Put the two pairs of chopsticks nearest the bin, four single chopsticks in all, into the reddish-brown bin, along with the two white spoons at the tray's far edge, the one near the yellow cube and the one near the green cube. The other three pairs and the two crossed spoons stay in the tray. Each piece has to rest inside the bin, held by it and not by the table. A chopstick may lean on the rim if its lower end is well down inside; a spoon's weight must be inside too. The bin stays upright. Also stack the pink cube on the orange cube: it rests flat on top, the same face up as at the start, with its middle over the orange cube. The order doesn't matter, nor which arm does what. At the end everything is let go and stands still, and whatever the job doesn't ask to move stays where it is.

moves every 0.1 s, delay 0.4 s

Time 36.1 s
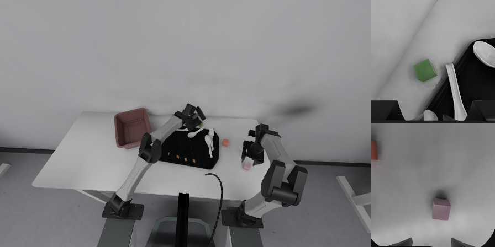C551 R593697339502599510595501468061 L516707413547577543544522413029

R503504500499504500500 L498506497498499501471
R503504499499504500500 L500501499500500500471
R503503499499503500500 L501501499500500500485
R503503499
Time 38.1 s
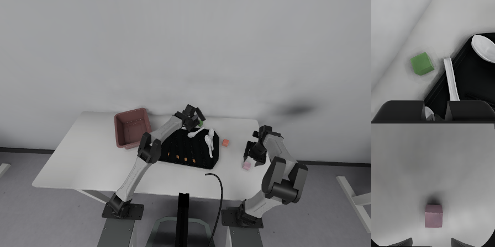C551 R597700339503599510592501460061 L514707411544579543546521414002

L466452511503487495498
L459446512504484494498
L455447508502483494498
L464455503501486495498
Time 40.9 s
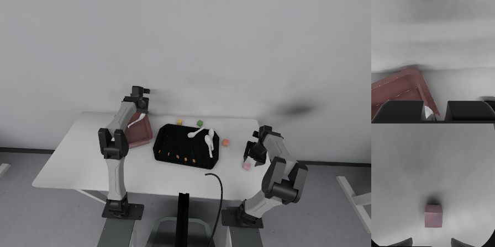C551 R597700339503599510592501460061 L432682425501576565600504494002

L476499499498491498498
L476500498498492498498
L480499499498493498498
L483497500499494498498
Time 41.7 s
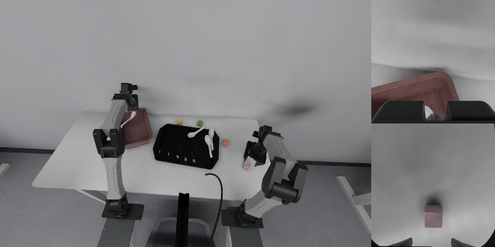C551 R597700339503599510592501460061 L418680426493576564600500510002

L486498499499496499498
L489497499499497499498
L492497498
L494497499
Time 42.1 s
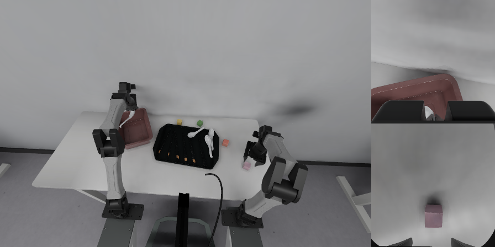C551 R597700339503599510592501460061 L415679426491576564599499514002

L494497499
L494497499
L494497499
L496499499
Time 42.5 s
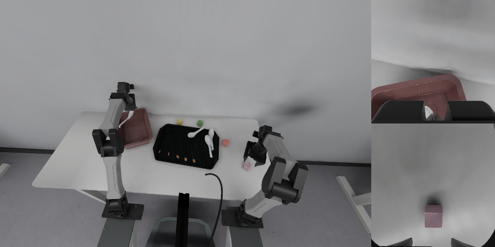C551 R597700339503599510592501460061 L414679426491577563599499516002

hold
hold
hold
hold
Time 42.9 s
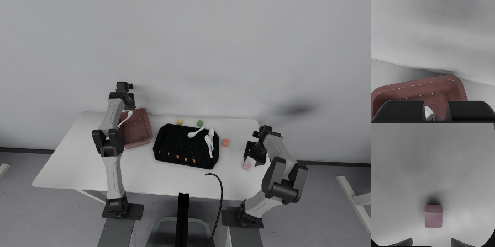C551 R597700339503599510592501460061 L412678426490577563599499517002

hold
hold
hold
hold
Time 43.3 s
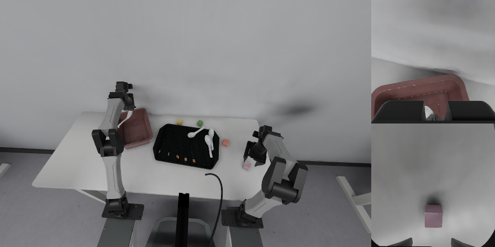C551 R597700339503599510592501460061 L412679426490577563598499518002

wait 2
R502510503500501500500 L498511502499497500498
R505519506 L494522504498494500498
R506530507499502501500 L491534506497492500498
R505538505 L489543508497490500498
R502538502 L488547508497490500498
R500533503 L488547508497490500498
R500525504 L487544508498491501498
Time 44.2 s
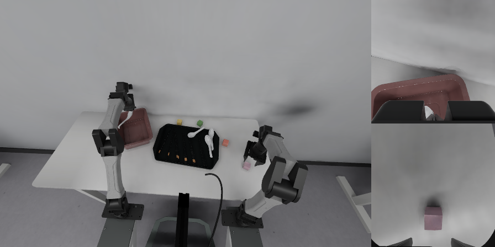C551 R597700340503599511592501460061 L412680426489578562598498519002

R500521504 L487542508500492501498
R500515503 L488540506501493501498
R499511501 L489539506501494501498
R499509500 L490532507502496501498
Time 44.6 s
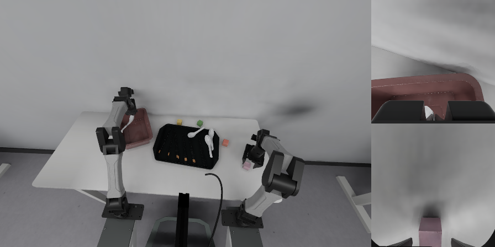C551 R598711340502600508591501458061 L410694428485581556596499527002

R498509499 L491526507503497501498
R498509498 L493517505503498501498
R498509497 L493510504503498502498
R498507497 L493506504502498502498
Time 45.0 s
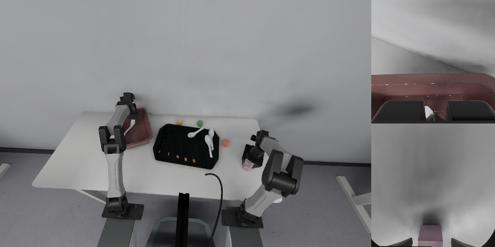C551 R599713342503599510591501458061 L409706428482583553595500532002

R498504498 L494505502
R499501500500500500460 L494506501501498501516
R499500501501500500460 L494505501501499501516
R499500500500500500471 L495506500500499501514
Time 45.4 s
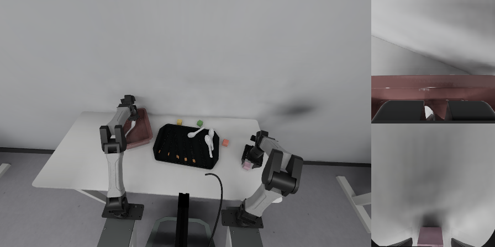C551 R599714342503599510591501458061 L408710429482582554594499533002

R499500500500500500492 L496505499
R499499500500500500493 L498504499
R499499500500500500493 L500503499
R499499500500500500493
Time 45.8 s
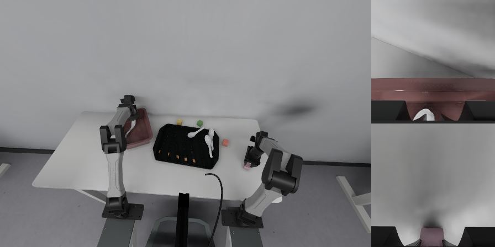C551 R599715341503600509591501458026 L407710430481581555594499534020

hold
hold
L501485498501500500500
L502470496
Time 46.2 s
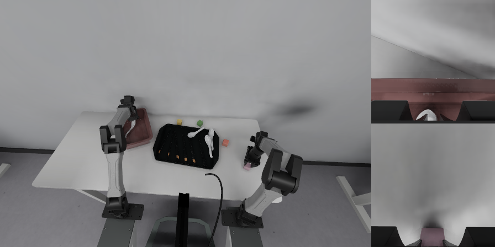C551 R599715341503600509591501458026 L407711430480581555594500534019

L502467495
R500483500 L510445491502503500500
R500467500 L518423490504505500500
R500468500 L517424493505505500500
R495458511 L527421492507508500500
R488452518502499500490 L540429489506512499500
R481459526 L551445483502516499504
R475471530501498500490 L557458480500518499500
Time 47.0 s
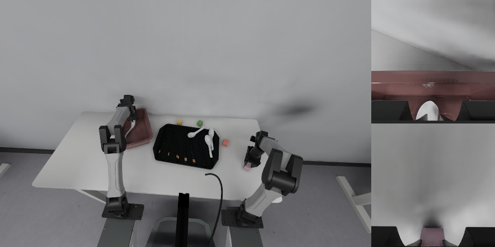C551 R599713341502600508591501458026 L407708427480583551594501534019

R472488526497499501504 L557471477498519498505
R473498524495499501500 L555479476497519497500
R475500526495500501500 L553480477498519497500
R476497528497500500500 L552477479499519497500
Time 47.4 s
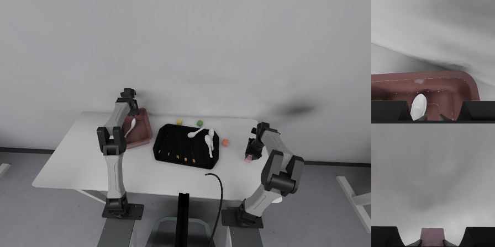C551 R597703348503599512591502459025 L413694427482580557596500529019

R476495531 L553474480501520497500
R476495530498500499490 L554472481502520497500
R476496530497499499504 L554473481502520497500
R477497528497499499500 L554474483503520496500
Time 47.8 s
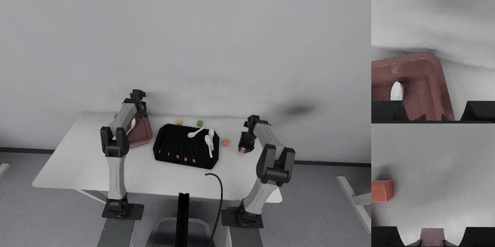C551 R588701359502599512593503463025 L429694421492583555599501513023

R477498527497499499500 L554475483503520496500
R478498526496500498490 L553476483503519496500
R481506521496500498490 L553475485504519496505
R485514515496500498504 L553475485504519496505
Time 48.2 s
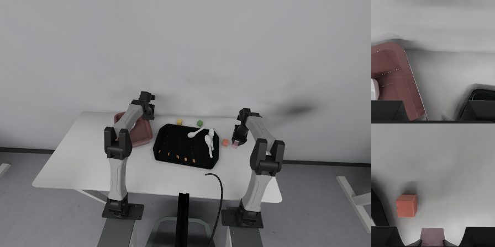C551 R581700372501599513593504465025 L443694416501585553600500497023

R492518502495500498500 L553475485504519496500
R497517498496501498500 L553475485504519495500
R500510499498501498490 L553477485504520495500
R500506499 L553479485503520495500
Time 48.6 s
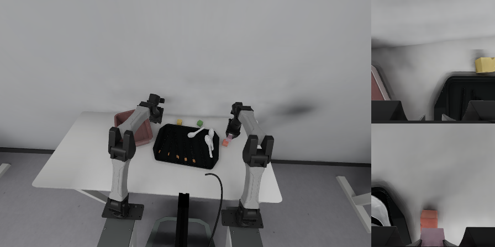C551 R574701383500599514594505466025 L457696411510586549598499482027

R500505500 L553480485503519496500
R500505500499500498504 L553482486503519496500
R501505500 L554484486502519496500
R500505500 L553490486500520496500
